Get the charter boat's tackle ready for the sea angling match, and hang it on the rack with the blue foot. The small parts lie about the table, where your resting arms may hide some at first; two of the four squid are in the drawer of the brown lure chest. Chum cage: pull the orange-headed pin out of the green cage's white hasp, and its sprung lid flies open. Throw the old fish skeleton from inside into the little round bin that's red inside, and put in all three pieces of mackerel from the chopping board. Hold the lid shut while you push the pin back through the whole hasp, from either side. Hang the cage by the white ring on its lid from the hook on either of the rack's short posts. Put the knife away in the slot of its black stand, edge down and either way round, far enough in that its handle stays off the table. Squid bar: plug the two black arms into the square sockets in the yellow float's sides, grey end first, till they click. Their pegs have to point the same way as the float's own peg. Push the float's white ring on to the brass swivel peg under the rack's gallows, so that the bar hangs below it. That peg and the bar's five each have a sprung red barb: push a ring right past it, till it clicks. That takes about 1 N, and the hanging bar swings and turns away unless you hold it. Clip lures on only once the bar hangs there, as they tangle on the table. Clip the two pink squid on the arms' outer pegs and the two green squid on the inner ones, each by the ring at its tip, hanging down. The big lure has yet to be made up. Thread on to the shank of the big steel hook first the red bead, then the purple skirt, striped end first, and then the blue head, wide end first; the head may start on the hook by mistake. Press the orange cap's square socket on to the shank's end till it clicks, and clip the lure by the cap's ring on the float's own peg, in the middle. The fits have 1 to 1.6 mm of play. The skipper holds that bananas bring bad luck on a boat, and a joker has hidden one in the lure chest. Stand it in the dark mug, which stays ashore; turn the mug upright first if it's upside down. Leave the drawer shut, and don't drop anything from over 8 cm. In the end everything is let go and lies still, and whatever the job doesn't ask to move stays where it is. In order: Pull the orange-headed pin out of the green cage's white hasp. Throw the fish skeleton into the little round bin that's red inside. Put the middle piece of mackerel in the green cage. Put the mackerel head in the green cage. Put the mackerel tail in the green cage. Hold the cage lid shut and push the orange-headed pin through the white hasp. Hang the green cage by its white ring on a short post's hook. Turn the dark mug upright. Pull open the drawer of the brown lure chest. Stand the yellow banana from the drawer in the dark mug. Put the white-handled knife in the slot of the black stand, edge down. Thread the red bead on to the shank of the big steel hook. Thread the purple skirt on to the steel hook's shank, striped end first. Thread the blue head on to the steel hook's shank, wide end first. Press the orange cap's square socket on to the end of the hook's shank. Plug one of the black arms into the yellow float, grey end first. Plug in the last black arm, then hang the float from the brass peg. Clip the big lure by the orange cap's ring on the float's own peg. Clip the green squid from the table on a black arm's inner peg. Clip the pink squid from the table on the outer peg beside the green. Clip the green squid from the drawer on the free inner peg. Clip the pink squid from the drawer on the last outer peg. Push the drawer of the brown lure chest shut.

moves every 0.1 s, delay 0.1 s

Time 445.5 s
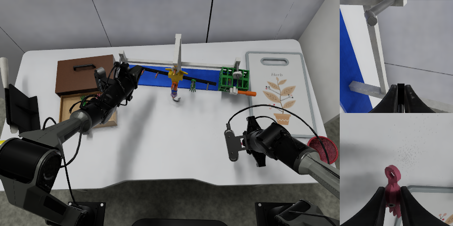C566 R552684305493596526497473596015 L467668366541529586508404528007

R468466525512536533490
R467466526512535534490
R459468525510531534490
R452469524508527535490
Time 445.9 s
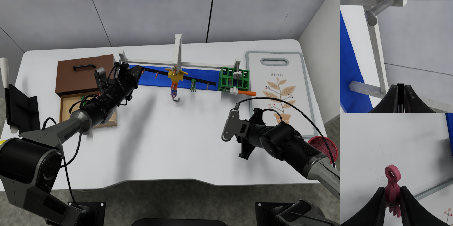C566 R543675312476587544544470584015 L467668366541529586508404528007

R443472522506521537490
R436476522505517538490
R430477520502514539490
R427476519501513542490
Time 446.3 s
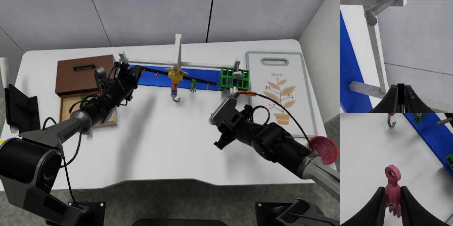C566 R524669317456571555570489570015 L467668366541529586508404528007

R427473514498511543490
R428472510496510544490
R432470505494508545490
R433469500492505546490
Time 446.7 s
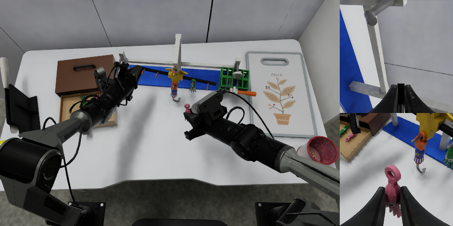C566 R502663321436548560576528558015 L467668366541529586508404528007

R445469505495508543490
R457470511496514540490
R483479523499522530490
R503488531502528521490
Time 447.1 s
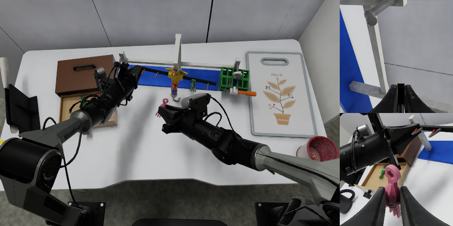C566 R487656323430524567564562545015 L467668366541529586508404528007

R522501533503532509490
R532509531502533502490
R540517524500532494490
R544522519499531490490
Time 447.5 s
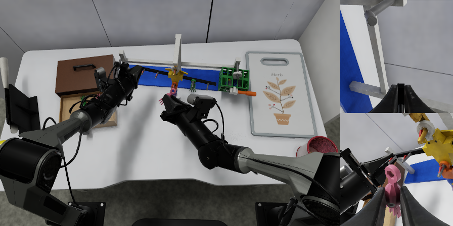C566 R495659332456521587572566520015 L467668366541529586508404528007

R547527510496528485490
R548530505494527482490
R545529500492524482490
R542528497492521482490
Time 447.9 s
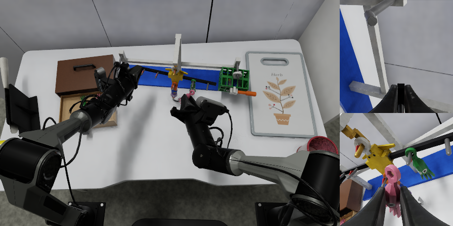C566 R507667334484531594583556495015 L467668366541529586508404528007

R530519504495513487490
R519511511498507491490
R509503511501503495490
R505501508501502496490
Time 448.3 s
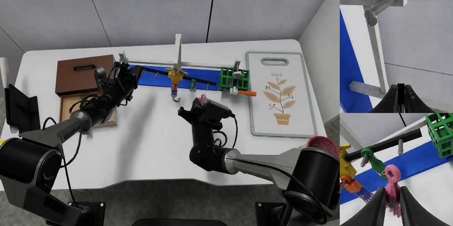C566 R516673334501539592587545480015 L467668366541529586508404528007

R503500504501501497490
R502500503501500497490
R503501502
R502501502
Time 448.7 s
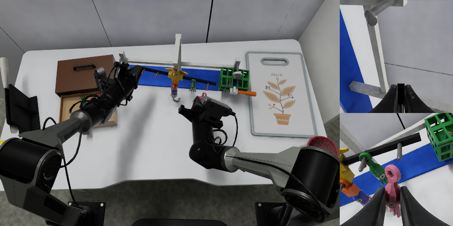C566 R516673335502539592587544480015 L467668366541529586508404528007

R502501502
R502501502
R502501502
R502501502
R502501501
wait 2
R501499501
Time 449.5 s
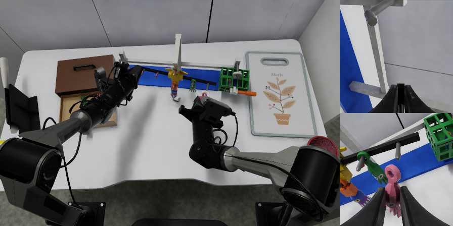C566 R516674336502539592588543480015 L467668366541529586508404528007

R501499501
R501499501
R501498501
R501498501
R501498501
R501498501
R501498501
R501498501
R501498501
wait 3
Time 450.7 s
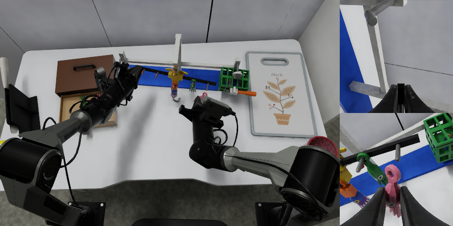C566 R517673336503539592588543480015 L467668366541529586508404528007

R502502502
R504503505
R504504507
R503504507
R500504503
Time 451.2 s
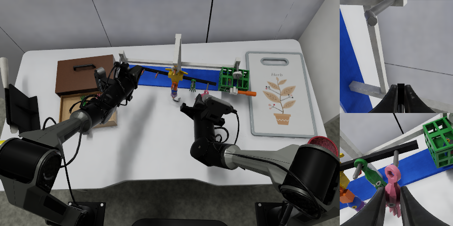C566 R518673338504537593589542480015 L467668366541529586508404528007

R498504500
R497504499
R497504499
R497504499
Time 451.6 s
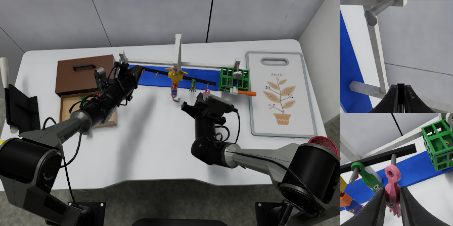C566 R519673339504537593589542480015 L467668366541529586508404528007

R496504498
R496504498
R497503499
R497503499
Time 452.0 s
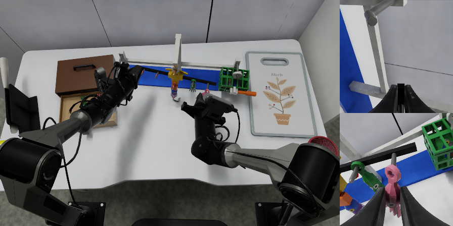C566 R518674339504537593589542480015 L467668366541529586508404528007

R498503499
R498502499
R498502499
R498502499
R498502499
R498502499
R498502499
R498502499
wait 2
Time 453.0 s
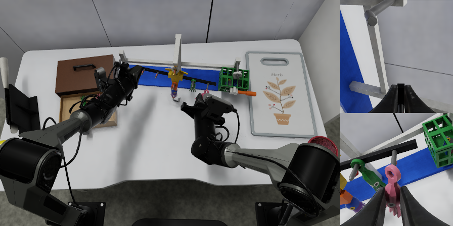C566 R518674339503538592588543480015 L467668366541529586508404528007

hold
R499501501
R500502502
R500501504
R500501505
R501500507
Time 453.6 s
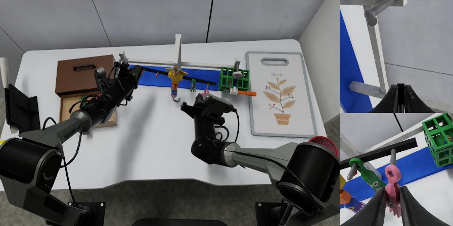C566 R518675339502538592588543480015 L467668366541529586508404528007

R502501508
R503501509
R503502509
R502502507
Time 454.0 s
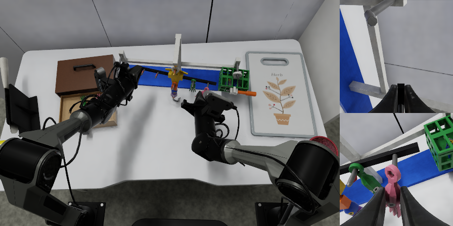C566 R518675341503538592588543480015 L466668366541529586508404528007

R500500500
R500500500
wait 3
R498499492
R496498484
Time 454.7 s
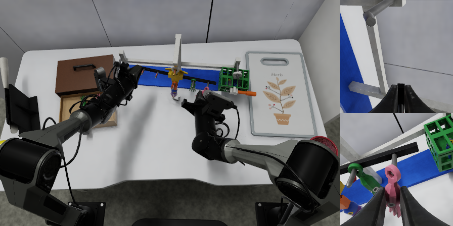C566 R518675342502538592588543480015 L466667366541529586508404528007

R497498481
R498497480
R502496487
R505495493
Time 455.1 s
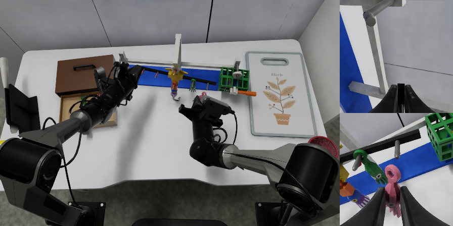C566 R516676337501539592588543480015 L466667366541529586508404528007

R506496499
R507497503
R507497506
R507497508
R504497506
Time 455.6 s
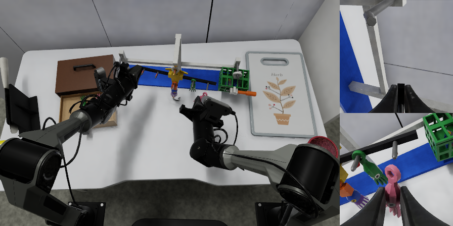C566 R518675338503539592588543479015 L466668366541529586508404528007

R501497503
R499498501
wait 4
R500499502
R501499503
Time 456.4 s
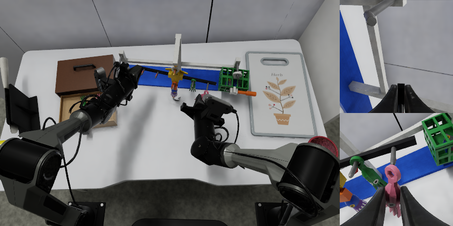C566 R518675338503539592588543479015 L466668366541529586508404528007

R501499504
R501500505
R501500506
R501501506
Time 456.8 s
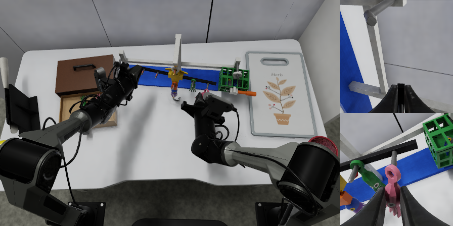C566 R518675340503538592588543480015 L466668366541529586508404528007

R501501507
R502502507
R502502508
R500500500
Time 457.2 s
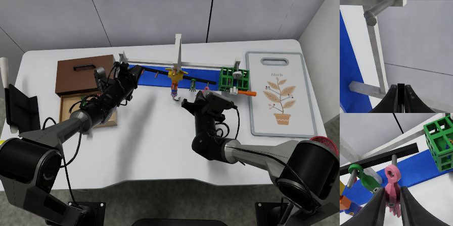C566 R519675342503538592588543480015 L466668366541529586508404528007

R500500500
hold
R500500499
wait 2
R498500492
R496500484
R496501481
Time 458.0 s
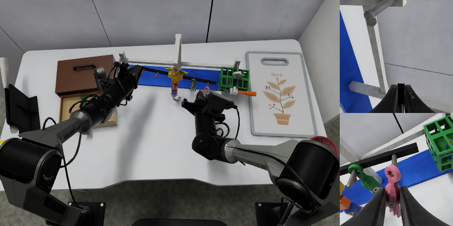C566 R518675341502539592588543480015 L466668366541529586508404528007

R498501481
R502499487
R505497493
R506497500501503501490
